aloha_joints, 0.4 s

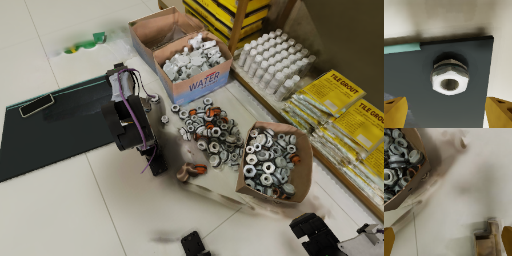R joints -12 77 98 -84 -6 -12, 271 -273 316, 47 0 -88, 1 -100 1, 93. L joints 84 69 49 -65 -15 99, -25 427 110, -26 10 -96, -25 -97 -3, 63. Camera 33 -87 784, 22 41 -89, 89 -46 1
[1.470, 1.212, 0.851, -1.140, -0.271, 1.730, 0.68, -0.218, 1.336, 1.713, -1.466, -0.098, -0.209, 1.00]

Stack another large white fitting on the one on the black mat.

[1.176, 1.110, 0.847, -1.300, -0.178, 1.573, 0.63, -0.218, 1.336, 1.713, -1.466, -0.098, -0.209, 1.00]
